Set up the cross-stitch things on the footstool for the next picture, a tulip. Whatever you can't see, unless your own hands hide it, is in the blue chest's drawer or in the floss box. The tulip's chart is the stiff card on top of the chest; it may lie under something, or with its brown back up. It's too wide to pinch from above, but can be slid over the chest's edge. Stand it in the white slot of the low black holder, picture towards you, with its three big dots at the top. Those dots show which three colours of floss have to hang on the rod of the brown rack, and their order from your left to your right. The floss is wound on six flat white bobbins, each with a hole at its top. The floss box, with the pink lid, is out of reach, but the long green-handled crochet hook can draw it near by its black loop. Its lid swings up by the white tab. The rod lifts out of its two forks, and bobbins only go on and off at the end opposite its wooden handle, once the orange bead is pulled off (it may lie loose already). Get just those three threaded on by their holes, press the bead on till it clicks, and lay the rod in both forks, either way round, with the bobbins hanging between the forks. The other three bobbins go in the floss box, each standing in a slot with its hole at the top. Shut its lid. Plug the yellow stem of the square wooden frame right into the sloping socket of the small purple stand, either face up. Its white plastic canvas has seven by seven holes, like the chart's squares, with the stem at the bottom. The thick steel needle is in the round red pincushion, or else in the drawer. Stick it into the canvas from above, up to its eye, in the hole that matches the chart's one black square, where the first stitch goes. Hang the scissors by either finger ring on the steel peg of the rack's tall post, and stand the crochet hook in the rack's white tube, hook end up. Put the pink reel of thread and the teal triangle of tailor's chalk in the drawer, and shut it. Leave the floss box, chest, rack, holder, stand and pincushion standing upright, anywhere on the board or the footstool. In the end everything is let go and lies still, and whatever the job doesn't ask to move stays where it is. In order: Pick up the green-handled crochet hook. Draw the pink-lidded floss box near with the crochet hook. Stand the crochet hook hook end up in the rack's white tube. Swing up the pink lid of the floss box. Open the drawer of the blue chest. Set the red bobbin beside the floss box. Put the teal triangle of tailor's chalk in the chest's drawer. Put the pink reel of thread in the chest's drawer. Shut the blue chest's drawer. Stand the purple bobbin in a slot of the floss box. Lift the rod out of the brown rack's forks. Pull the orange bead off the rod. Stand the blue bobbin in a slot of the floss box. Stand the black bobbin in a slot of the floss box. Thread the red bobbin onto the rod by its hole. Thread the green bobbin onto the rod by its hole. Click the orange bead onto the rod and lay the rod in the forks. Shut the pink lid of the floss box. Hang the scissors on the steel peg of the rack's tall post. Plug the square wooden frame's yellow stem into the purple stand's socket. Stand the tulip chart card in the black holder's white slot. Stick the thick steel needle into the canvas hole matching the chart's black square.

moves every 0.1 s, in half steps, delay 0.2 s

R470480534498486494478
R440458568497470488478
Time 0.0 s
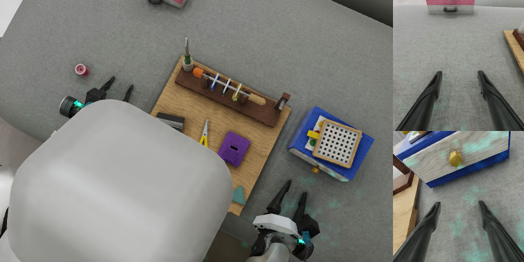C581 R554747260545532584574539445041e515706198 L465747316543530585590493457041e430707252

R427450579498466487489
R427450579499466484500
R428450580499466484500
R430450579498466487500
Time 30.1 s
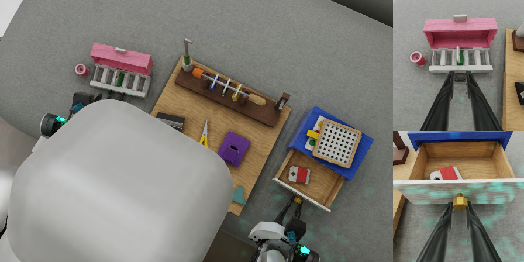C581 R552743254547538580586503448015e530699188 L458732305525553581596495474015e418701241

hold
hold
hold
hold
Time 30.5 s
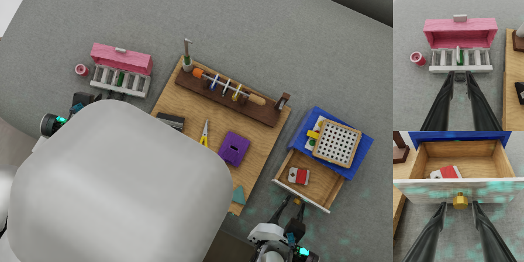C581 R552744253547538580586503449029e530698186 L458732305525553581596495474015e418701241

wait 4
R493478490499496498512
R487456480496494498512
R497448499476478489506
R509442525461460480500
R514440536461454478500
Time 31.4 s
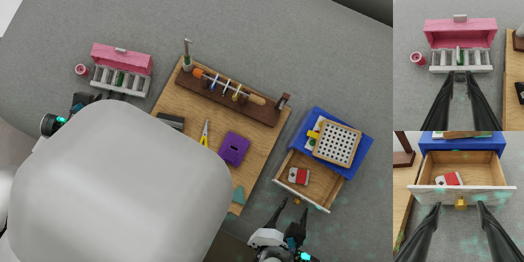C581 R551738252543541580588499453040e533694184 L458732305525553581596495474015e418701241

R513448534460456479500e560456523
R512456533460456479500e549462528
R513462530461456478500
R509472525461456478500
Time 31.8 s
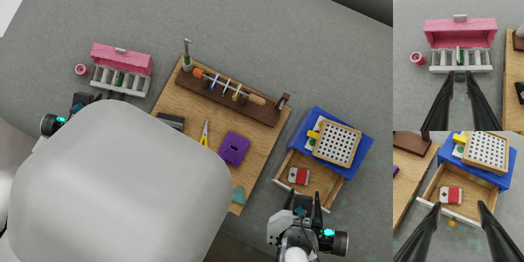C581 R553727258525561575596476488040e547684187 L458732305525553581596495474015e418701241

R508478523460456479500
R507488522460456479500
R506494520461458478500
R504504517461458480500
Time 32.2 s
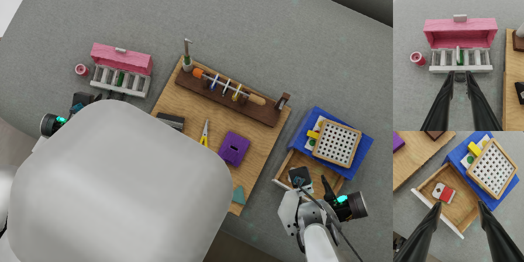C581 R555722263513580558588464531040e554680195 L458732305525553581596495474015e418701241

R502510513461456480500
R499520510461456480500
R498528508461456480500
R496538505460458479500
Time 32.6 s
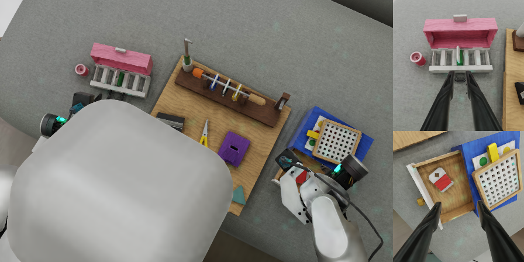C581 R556724265511593534566467568040e556681205 L458732305525553581596495474015e418701241

R494546502460456479500
R494552499460456479500
R499554498459454477500
R501528502476472485500e493472562
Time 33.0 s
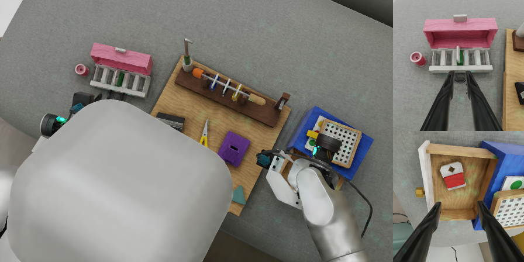C581 R554734265517598509536485592040e556680217 L458732305525553581596495474015e418701241

R504504507493490493500e498486523
R499500503
hold
hold
